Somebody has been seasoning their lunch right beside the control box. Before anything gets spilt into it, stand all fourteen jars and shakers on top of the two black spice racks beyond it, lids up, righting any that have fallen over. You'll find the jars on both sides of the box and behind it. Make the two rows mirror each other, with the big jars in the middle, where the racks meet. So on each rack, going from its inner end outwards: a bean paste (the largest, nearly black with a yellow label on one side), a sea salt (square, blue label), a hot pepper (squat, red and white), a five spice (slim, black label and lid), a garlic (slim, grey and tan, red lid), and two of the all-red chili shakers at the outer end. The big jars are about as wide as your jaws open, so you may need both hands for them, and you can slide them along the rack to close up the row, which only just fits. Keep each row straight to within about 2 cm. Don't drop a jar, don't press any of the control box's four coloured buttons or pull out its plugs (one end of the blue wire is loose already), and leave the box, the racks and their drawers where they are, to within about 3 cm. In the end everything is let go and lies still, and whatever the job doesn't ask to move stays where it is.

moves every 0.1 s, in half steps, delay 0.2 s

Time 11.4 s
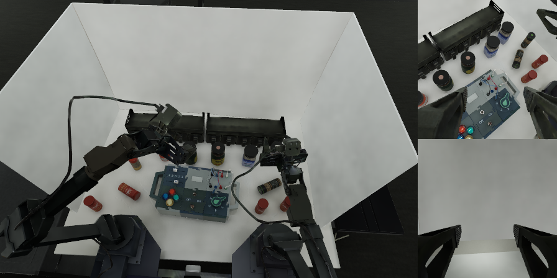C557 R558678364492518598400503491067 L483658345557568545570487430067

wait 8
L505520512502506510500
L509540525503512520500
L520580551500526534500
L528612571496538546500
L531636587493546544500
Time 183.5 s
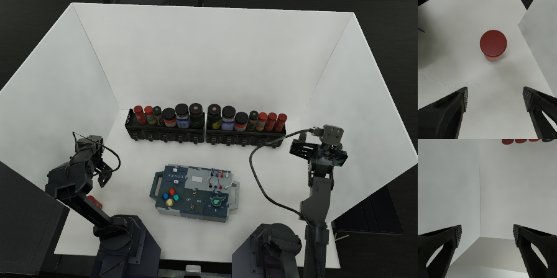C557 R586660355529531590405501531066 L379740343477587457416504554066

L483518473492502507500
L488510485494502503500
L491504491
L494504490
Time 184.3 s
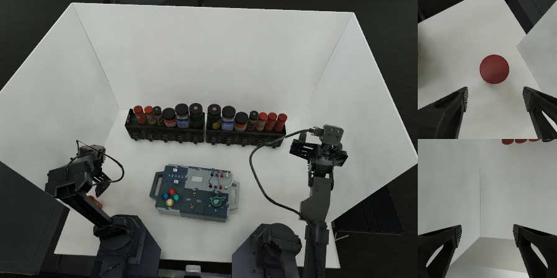C557 R586660355529531590405501531066 L376744336469583453417500555066

hold
hold
hold
hold
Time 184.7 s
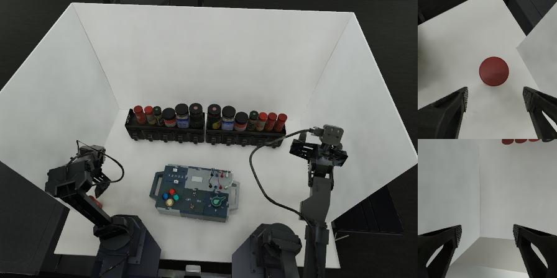C557 R586660355529531590405501531066 L375744336469582452417500555066

L495516488
L488530480
L481546472
L477554467
L481548472
L485540476
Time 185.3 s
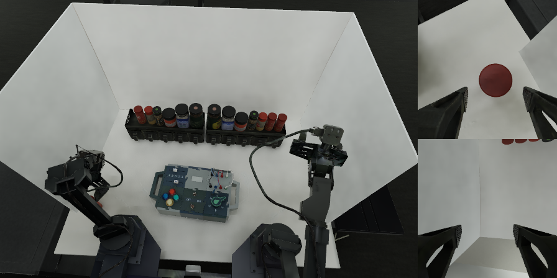C557 R586660355529531590405501531066 L373750332469582452416500555066

L490522488
L496510495
hold
hold
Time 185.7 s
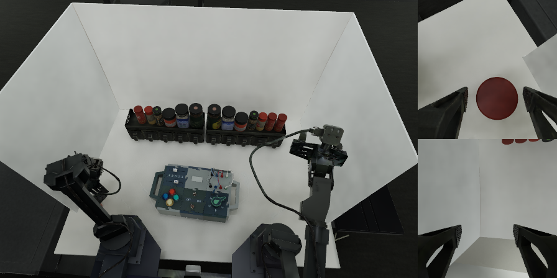C557 R586660355529531590405501531066 L370756329469582452416500555066

L503500499502498501460
L503500499500498500460
L502500501500500500460
L500500500500500500460
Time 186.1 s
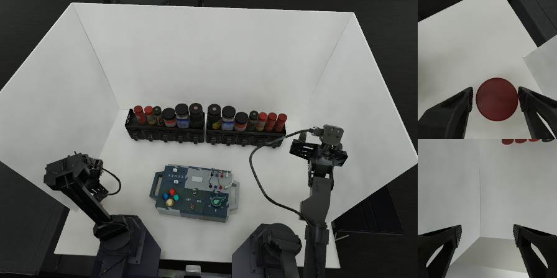C557 R586660355529531590405501531066 L370756328469582452416500555047

L502500501500500500460
L499500502500500500460
L500478500
L502456501
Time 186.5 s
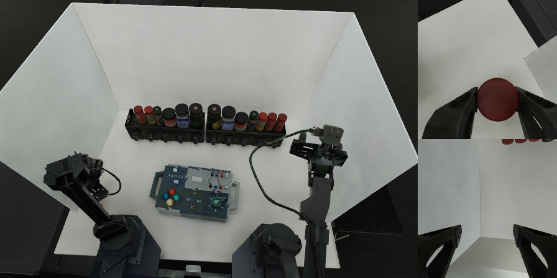C557 R586660355529531590405501531066 L370756328469582452416500554041

L499434524503520499490
L494424549504540497490
L493424587504566497490
L491428611504580500490
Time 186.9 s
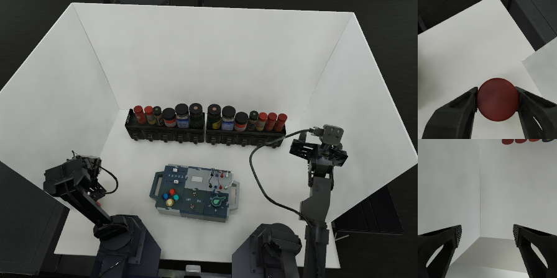C557 R586660355529531590405501531066 L370749329467582452420503560041

L494436630505588503490
L496438640507590504490
L501438648509590505490
L506438652509592505490
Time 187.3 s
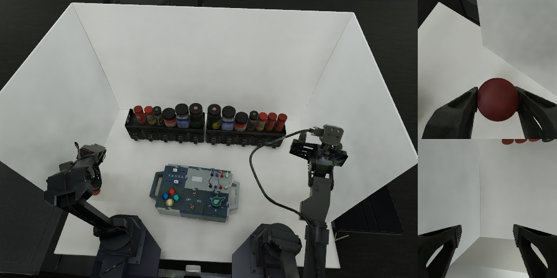C557 R586660355529531590405501531066 L370739346451583472457505590041

L512438653508592502490
L516436658508590502490
L521436658509590500490
L525440658509590500490
